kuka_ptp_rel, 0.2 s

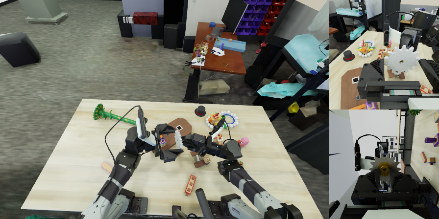R joints 14 63 25 48 -61 100, 243 -8 271, 25 96 8, -1 9 -100, 22. L joints -15 56 37 9 59 9, 240 16 279, 27 -96 -9, -96 -27 0, 90. Camera -58 76 865, 63 1 -78, 4 -100 2

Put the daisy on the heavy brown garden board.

R: PTP_REL {A1 0.00, A2 -0.07, A3 0.10, A4 -0.30, A5 -0.03, A6 -0.06}
R: GRIP(0.0)
L: GRIP(50.1)
